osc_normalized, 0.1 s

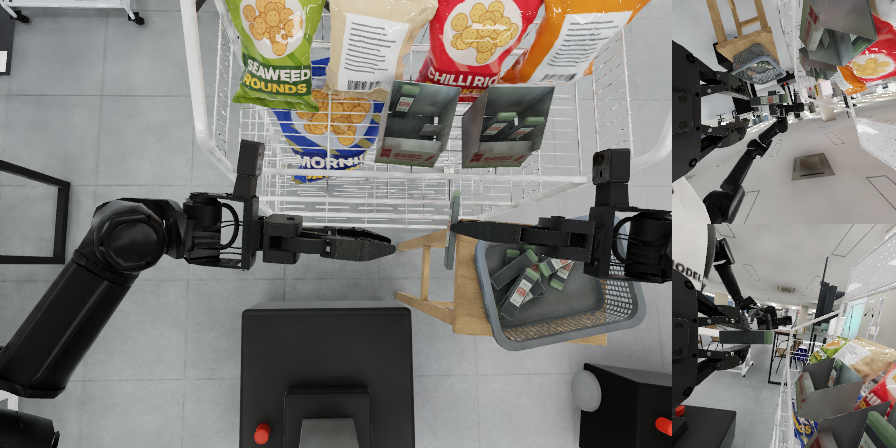R 350 -187 158, 14 98 -16, 14 -18 -97, 28. L 326 -79 176, -10 -100 1, -27 4 96, 42. Camera 300 6 697, 11 -3 -99, -2 -100 3

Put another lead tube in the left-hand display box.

[0.008, 0.056, 0.036, 0.053, -0.040, 0.018, 0.63, -0.001, -0.024, 0.001, 0.000, 0.000, 0.000, 0.07]
